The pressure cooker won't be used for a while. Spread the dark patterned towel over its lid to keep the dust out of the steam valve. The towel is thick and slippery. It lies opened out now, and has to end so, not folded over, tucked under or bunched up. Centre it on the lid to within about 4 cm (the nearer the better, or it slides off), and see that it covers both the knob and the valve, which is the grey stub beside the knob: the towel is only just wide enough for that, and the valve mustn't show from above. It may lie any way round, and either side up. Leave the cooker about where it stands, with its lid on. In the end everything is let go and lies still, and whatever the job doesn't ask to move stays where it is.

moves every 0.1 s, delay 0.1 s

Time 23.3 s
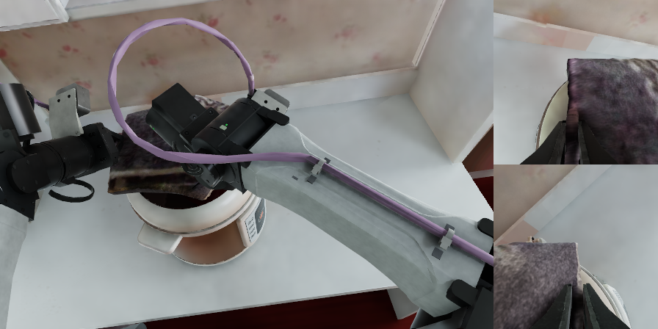C554 R493603337519564574581532451013 L433597336517561577595470502013

R505502496500500500517 L493502499500499500516
R506501495 L491502501
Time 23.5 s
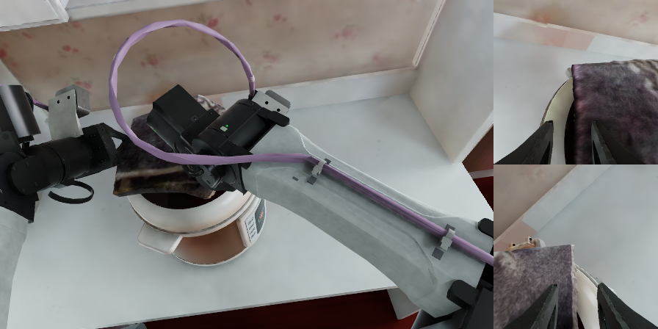C554 R494604336520564574582531451030 L432597335517561578596471502029

R504489492500496502500 L490492496
R502477488500493502500 L490483491
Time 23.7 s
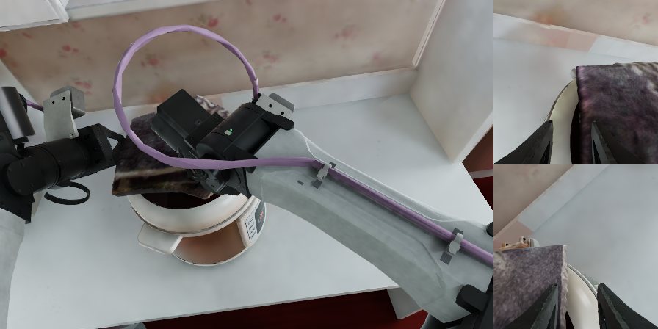C554 R495604335521564574582530451030 L430597335516561578596471503029

R498467475500488502500 L488471478
R495462463499484501500 L488463468
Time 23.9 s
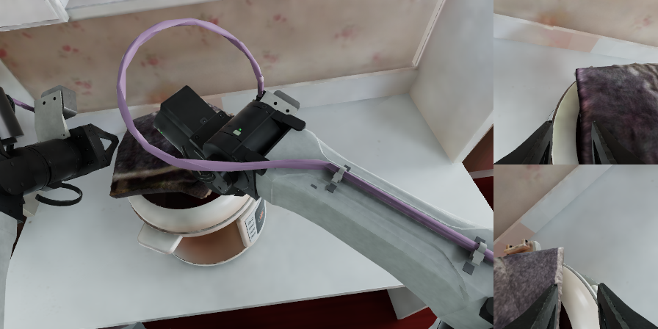C554 R498600333519563575582531453030 L427592333515560579596471504029

R490468463498484501500 L493473467497502499500
R489477470497487501500 L501485471496504498500
